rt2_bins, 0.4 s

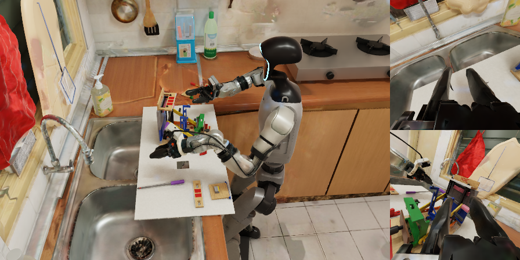R 339 -83 149, 66 72 18, 66 -68 30, 31. L 416 221 113, 92 0 -39, -10 -96 -24, 26. Camera 143 1033 919, 12 -76 -64, -99 -16 0

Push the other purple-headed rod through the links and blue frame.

0 122 129 131 155 130 124 148 124 139 119 117 141 149 167
